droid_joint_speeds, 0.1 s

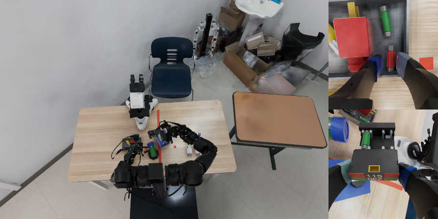R joints 50 34 -68 79 -14 33 24, 342 3 174, 24 75 -61, 72 28 63, 54. L joints -12 -22 30 74 -31 21 44, 306 164 17, 42 0 -91, -1 -100 0, 17. Camera -182 -38 1380, 51 0 -86, -4 -100 -2

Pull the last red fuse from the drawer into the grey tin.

[0.00, 0.00, 0.00, 0.00, 0.00, 0.00, 0.00, 0.87, 0.00, 0.00, 0.00, 0.00, 0.00, 0.00, 0.00, 0.76]
